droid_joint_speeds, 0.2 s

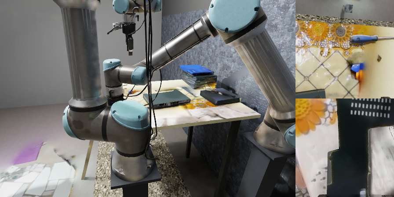R joints 147 -51 87 -125 -90 -102, 260 347 6, 0 0 -100, -36 -93 0, 68. L joints 69 -85 91 -107 -86 68, 593 240 308, 20 0 -98, 98 3 20, 72. Camera -443 336 462, 89 -18 -41, -20 -98 0

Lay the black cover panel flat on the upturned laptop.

[0.00, 0.00, 0.01, -0.01, 0.00, 0.00, 0.68, 0.00, 0.00, 0.00, 0.00, 0.00, 0.00, 0.17]
